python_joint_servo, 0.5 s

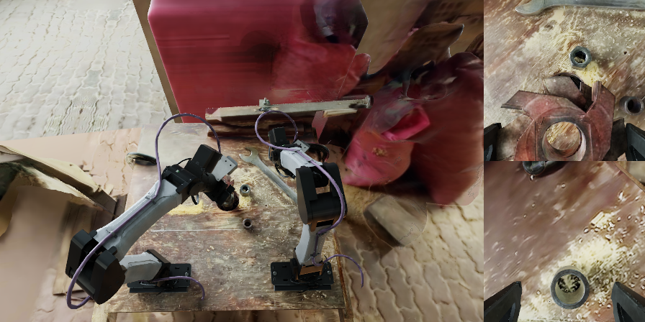R joints 10 108 64 -28 24 51, 396 -231 63, 35 -35 -87, -71 -70 0, 64. L joints -35 76 60 -45 4 9, 258 33 190, 35 -34 -87, -70 -71 -1, 86. Camera -101 -26 977, 49 -1 -87, -2 -100 1
right.servo_j([0.172, 1.880, 1.116, -0.490, 0.418, 0.892])
right.gripper.move(0.064)
left.servo_j([-0.617, 1.327, 1.050, -0.791, 0.073, 0.150])
left.gripper.move(0.086)

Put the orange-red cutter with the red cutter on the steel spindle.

right.gripper.move(0.063)
left.servo_j([-0.605, 1.339, 1.034, -0.679, 0.122, 0.186])
left.gripper.move(0.045)
